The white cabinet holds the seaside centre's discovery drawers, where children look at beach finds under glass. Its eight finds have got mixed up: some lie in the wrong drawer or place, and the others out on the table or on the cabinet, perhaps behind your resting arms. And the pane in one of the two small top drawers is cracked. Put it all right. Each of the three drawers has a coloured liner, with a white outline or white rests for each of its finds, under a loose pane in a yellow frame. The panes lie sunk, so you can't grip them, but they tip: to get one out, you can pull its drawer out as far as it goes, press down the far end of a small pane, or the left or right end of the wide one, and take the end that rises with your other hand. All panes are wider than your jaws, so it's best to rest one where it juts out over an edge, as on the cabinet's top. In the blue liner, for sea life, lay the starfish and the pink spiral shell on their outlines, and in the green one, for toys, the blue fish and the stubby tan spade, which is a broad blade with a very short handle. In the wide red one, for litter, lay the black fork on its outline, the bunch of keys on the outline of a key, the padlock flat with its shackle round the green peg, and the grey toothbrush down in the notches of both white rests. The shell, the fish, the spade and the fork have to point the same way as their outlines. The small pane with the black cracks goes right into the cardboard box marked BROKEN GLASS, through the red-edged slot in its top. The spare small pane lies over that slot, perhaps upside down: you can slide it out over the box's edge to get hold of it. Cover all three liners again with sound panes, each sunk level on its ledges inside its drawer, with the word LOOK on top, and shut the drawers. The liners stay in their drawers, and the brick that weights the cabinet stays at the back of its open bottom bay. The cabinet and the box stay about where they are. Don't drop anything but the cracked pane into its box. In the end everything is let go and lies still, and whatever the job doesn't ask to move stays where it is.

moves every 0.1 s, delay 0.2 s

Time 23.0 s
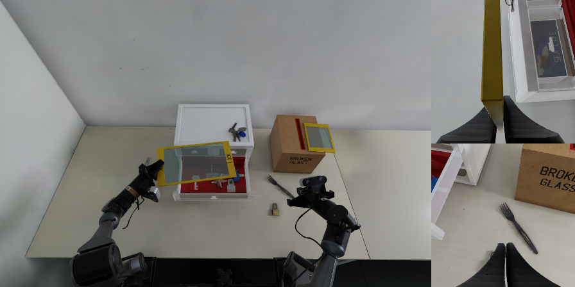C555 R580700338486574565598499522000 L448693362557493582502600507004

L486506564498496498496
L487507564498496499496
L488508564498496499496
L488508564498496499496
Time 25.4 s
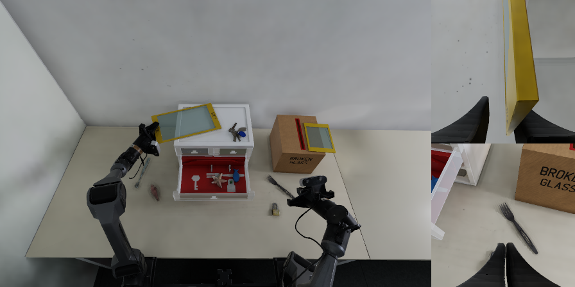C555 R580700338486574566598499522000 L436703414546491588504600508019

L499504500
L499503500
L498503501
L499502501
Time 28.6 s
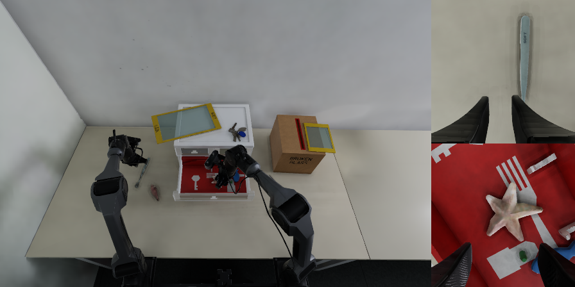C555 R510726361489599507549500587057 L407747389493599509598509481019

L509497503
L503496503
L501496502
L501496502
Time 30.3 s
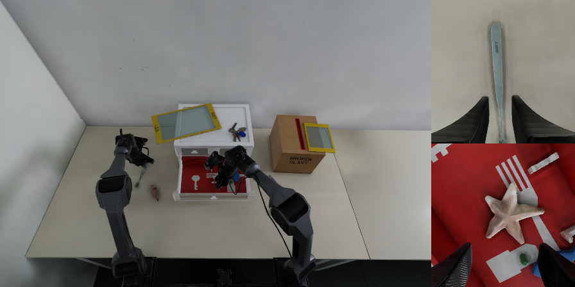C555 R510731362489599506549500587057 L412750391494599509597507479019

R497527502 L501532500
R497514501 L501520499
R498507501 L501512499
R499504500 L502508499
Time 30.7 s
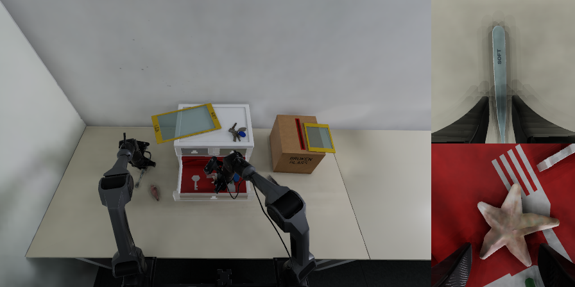C555 R509740362490599506549500587057 L411759392494599509598507479019

R500504499 L502508498
R500504499 L501508498
R499504499 L502508498
R500504499 L501506498
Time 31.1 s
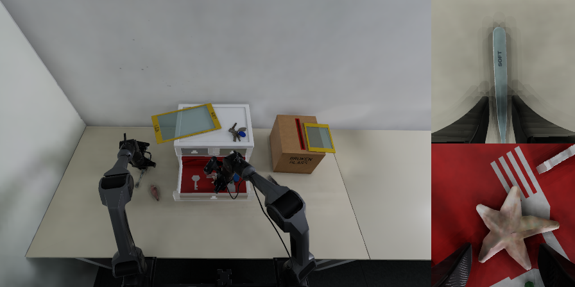C555 R509740362489599507549499587057 L411760392494599509598507479019

R500504498 L501504498
R501504498 L501502499
R501503498 L501502499
R501503498 L501502499
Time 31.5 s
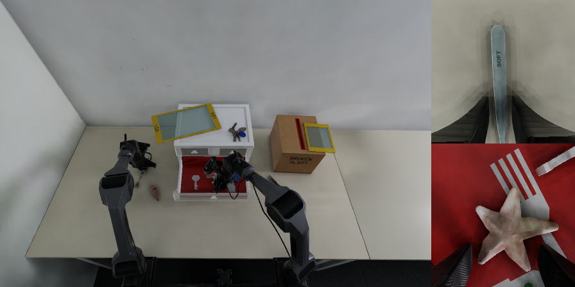C555 R509740363489599508549499587057 L411761391494599508598507479019

R501503498 L501502499
R501503498
R501503498
R501502498
R500502498
R501502498
R501502498
R501502498
R501502498
R501502499
R500502499
R500503498
R501505498 L500502500
R501504499499501499460 L500502499500499500480
R500504499499501499460 L500501499500499500480
R500504497498501499460 L500502499499499500489
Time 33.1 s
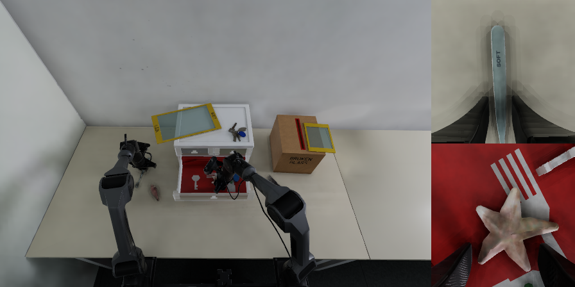C555 R509740363488599509549498587043 L411761392494599509598508479011

R501503497498501499460 L500502499499499500489
R501503497498501499460 L500501498499499500489
R501503497498500499460 L500501499
R501503497 L500502499
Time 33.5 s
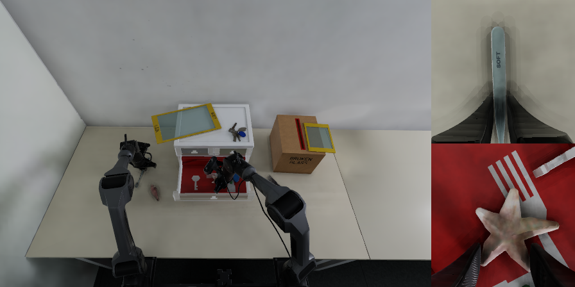C555 R509740363488599509549498587042 L411761392494599509598508480011

R501503497 L500501499
R500503498
R500503498
R500502499
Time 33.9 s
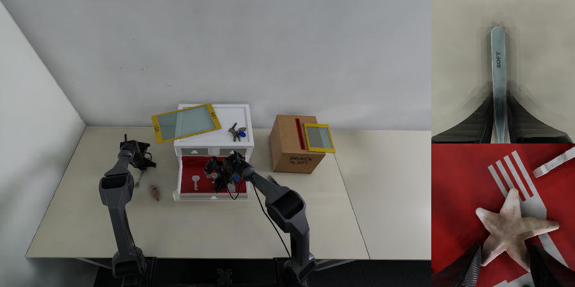C555 R509740363488599509549498587042 L411761392494599509598508480011

R500502499
R500492499 L500493499
R501482499 L500485499
R501465498501501501490 L500480500
R501448499503501502490 L498476500
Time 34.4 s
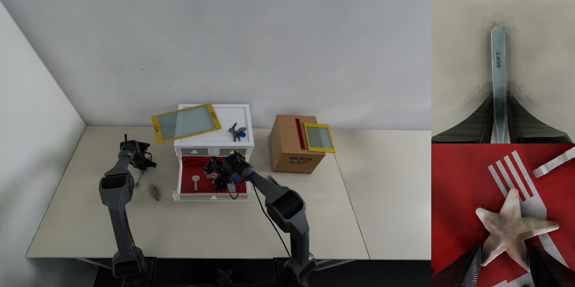C555 R509740363489599507549499587042 L412761392494599509598507481011

R498445504505501503490 L497478502
R496446508508500505490 L495479505503500501490
R497458509508500505490 L495480507504500501490
R497469508507500504490 L494480508505500501490
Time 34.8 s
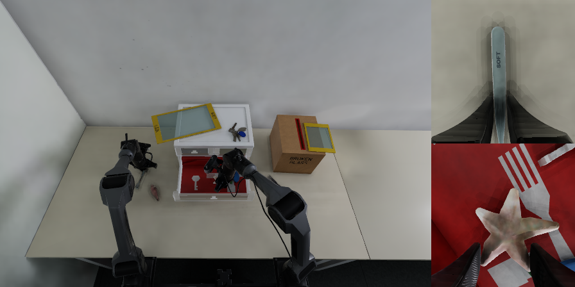C555 R510732360491600503549502587042 L413760390495600504598506480011

R497474508507500504490 L494480508505500501490
R497474509507501504490 L494480509505500501490
R497475509507501504490 L494482508505500501490
R497475509507500504490 L496487505504500501490
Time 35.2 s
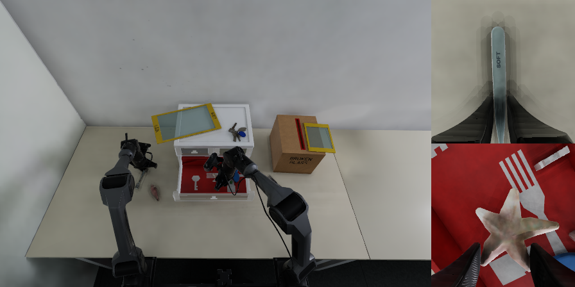C555 R510730360491600504549501587042 L413758390495600505598506480011

R498479507506500503490 L497494502
R499487505504500502490 L497499500
R501494503 L498501499
R501499502 L498501499
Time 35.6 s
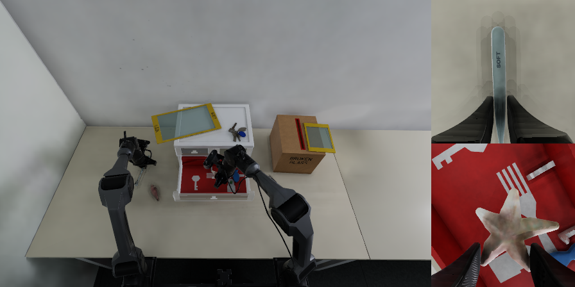C555 R509725362488599509549499587042 L413755392494599508598507480011

L498501499
L499501499
hold
hold
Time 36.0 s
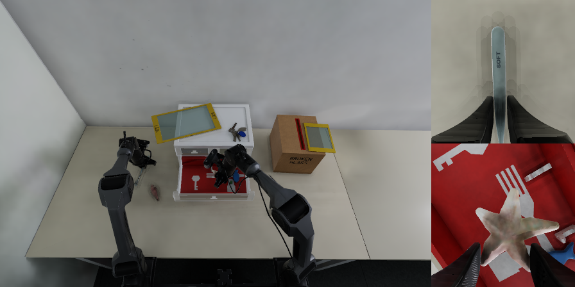C555 R509724362488599509549498587042 L412755392494599508598507480011

hold
R496495489501494500490
R493491477503489501490
R483487457506476501490
R473486442509467502490
R461490436511460502490
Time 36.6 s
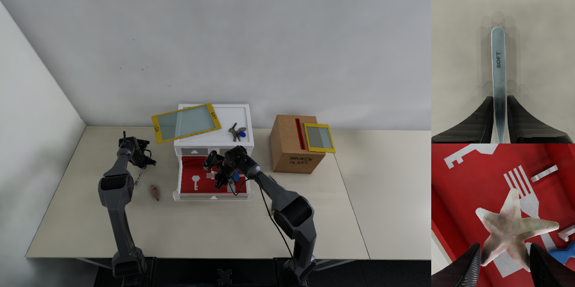C555 R507721356486598511540496591042 L412755392494599508598507480011

R454494436511457502490
R450501440511457502490
R449507443511457501490
R454524453509459499490
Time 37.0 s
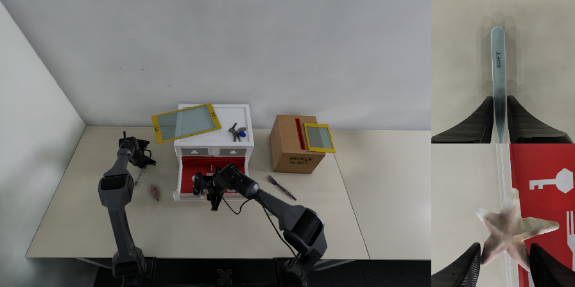C555 R492717335477596514495485599042 L412755391494600508598507480011

R458540462508460496490
R470563480505467491490
R480578494503472487490
R489582505502478487490
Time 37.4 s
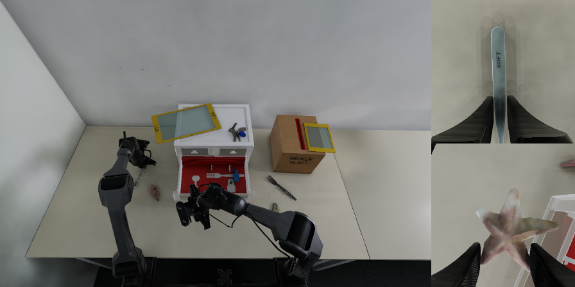C555 R478725321472595511452476584042 L412755391494600508598507480011

R493581511502480488490
R494566510501486492490
R495553507501491496490
R498536506501496498490
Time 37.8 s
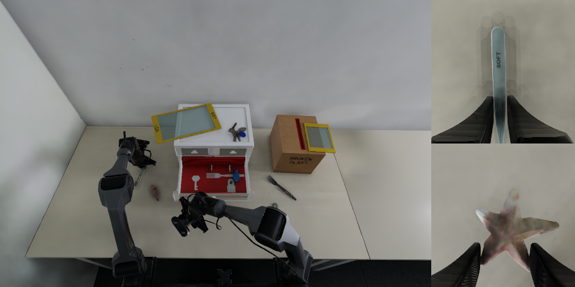C555 R475752322484599507431484570042 L412755391494600508598507480011

R499525505
R502516503
R504511501
R504509501
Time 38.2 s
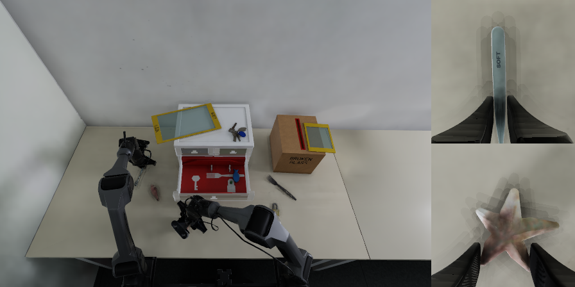C555 R473759323484598508428483568042 L412755391494600508598507480011

R505509501
R505509500499500498514
R505508500499500499513
R504507500499500499511
R503505500
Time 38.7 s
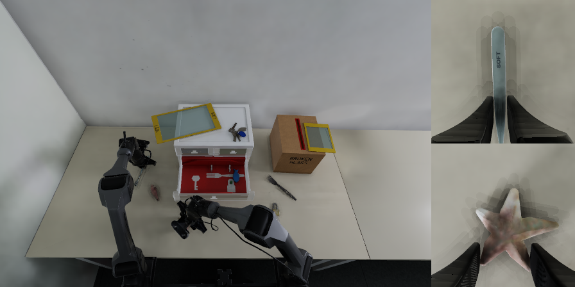C555 R474760324484598508428483567053 L412755391494600508598507480011

R502503500
hold
hold
hold
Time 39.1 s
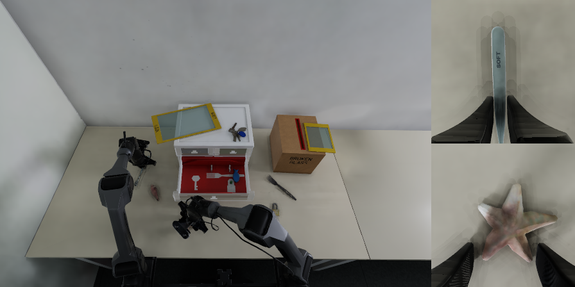C555 R475761324485599508428484567054 L412755391494600508598507480011

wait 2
R501487499
R503474499
R507448494499511503500
R509426489498522506500
R513417489497534510500
R518418490497540512500
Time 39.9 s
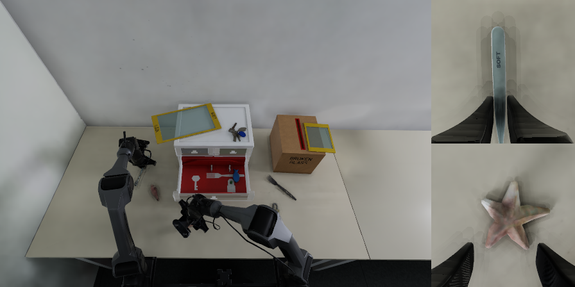C555 R476749323483598508435482574054 L412755391494600508598507480011

R527434499496544510496
R533447510494546508500
R539464521493547505500
R544476529492548503500
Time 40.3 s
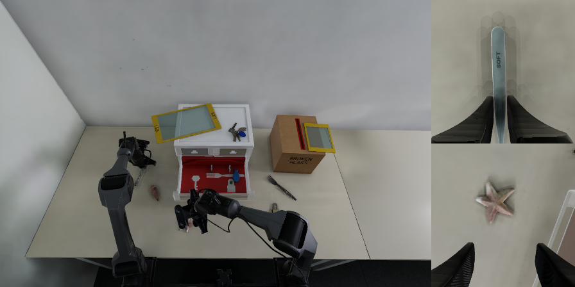C555 R482726323476596515479480596051 L412755391494600508598507480011

R547487534492548501500
R549493537493547500500
R549495538493547500495
R549495538494548501495
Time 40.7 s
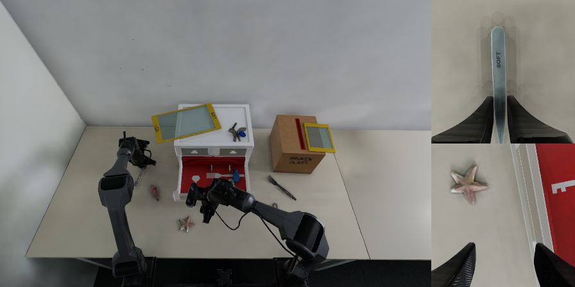C555 R496721334482597517532489594050 L412755391494600508598507480011

R547496538495548501500
R546496539496548501500
R542498542497548501500
R539501545497548501500
